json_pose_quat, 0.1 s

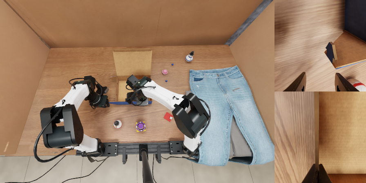R 274 0 64, 0 0 -100, 100 -1 0, 2. L 253 226 60, -12 -30 -95, -14 -94 32, 34. Camera 43 25 826, 36 0 -93, -3 -100 -1
{"right": {"position": [0.274, 0.000, 0.064], "rotation": [0.002, -0.710, -0.704, 0.000], "gripper": 0.002}, "left": {"position": [0.253, 0.226, 0.060], "rotation": [0.157, 0.983, -0.080, -0.047], "gripper": 0.034}}

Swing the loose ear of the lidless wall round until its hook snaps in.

{"right": {"position": [0.274, -0.002, 0.063], "rotation": [0.004, -0.714, -0.701, 0.002], "gripper": 0.000}, "left": {"position": [0.249, 0.217, 0.047], "rotation": [0.191, 0.978, -0.078, -0.018]}}
